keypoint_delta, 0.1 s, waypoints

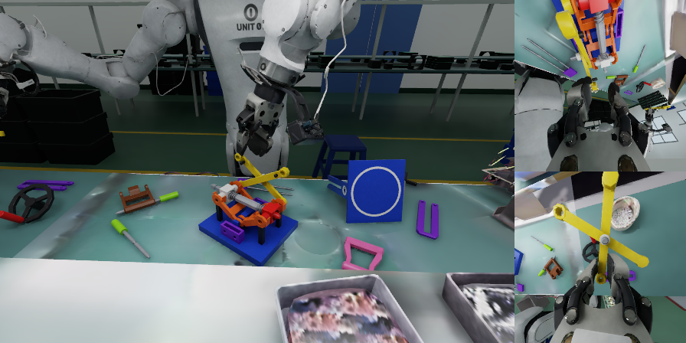R -617 198 520, 3 80 -60, -97 16 16, 16. L -19 208 470, -34 94 1, -68 -24 -69, 28. Camera 394, 0 49 87, 100 0 0

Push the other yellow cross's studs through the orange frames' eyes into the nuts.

R537468496517496505549495496 L500502506472480486481498480
